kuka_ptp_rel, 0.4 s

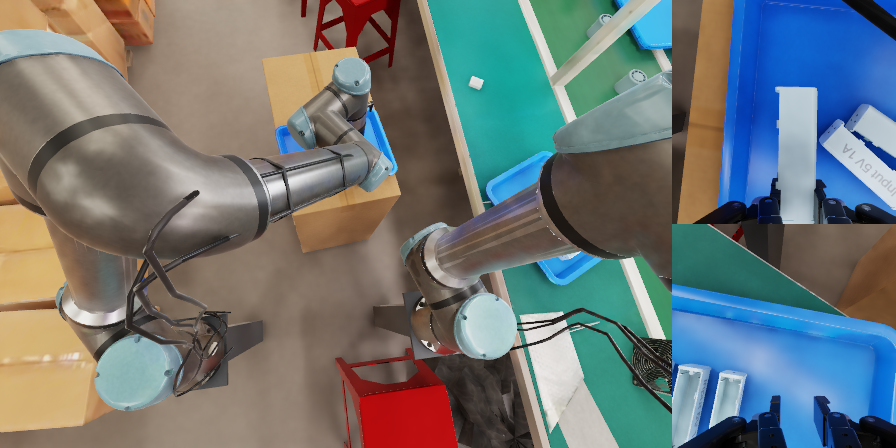R joints 20 -87 124 -121 -88 -14, 271 -633 82, 0 13 -99, 83 55 7, 31. L joints 38 -56 97 -135 -93 23, 489 -134 5, -1 -8 -100, 97 25 -3, 27. Camera 68 -3 764, 27 -9 -96, -11 -99 6

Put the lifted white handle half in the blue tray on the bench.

R: PTP_REL {A1 10.42, A2 -0.44, A3 -1.52, A4 8.57, A5 7.37, A6 -4.75}
R: GRIP(43.9)
L: PTP_REL {A1 5.47, A2 0.77, A3 2.10, A4 -14.99, A5 -12.58, A6 -30.07}
L: GRIP(0.4)
